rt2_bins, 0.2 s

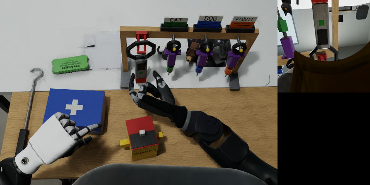R 509 36 168, 97 23 8, -23 97 7, 49, tips 6 98 160, 5 165 175, 0 109 113, -18 110 112, -34 114 112. L 323 146 211, 41 -73 -55, 29 -46 84, 48, tips 15 84 168, 17 154 175, 13 100 115, 31 105 113, 47 106 109. Camera 103 25 872, 45 3 -89, 7 -100 0

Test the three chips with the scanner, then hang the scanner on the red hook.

1 128 128 128 128 128 128 109 128 128 128 128 128 128 128 128 128 128 128 128 128 128 128 128 128 128 128 128 128 110 128 128 128 128 128 128 128 128 128 128 128 128 128 128 128
